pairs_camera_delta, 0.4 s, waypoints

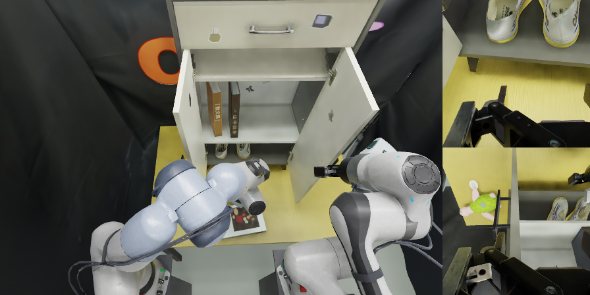R 351 72 777, -2 7 100, -100 4 -2, 88. L 93 135 1240, -12 -27 95, 99 -13 9, 88. Camera 1343, -2 -53 -85

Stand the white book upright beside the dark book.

R: position x=+1 y=+0 z=+0 rotation rx=+0.5 ry=+0.1 rz=+0.1 grip=-1 | L: position x=+13 y=+69 z=+32 rotation rx=-19.0 ry=+3.1 rz=-3.6
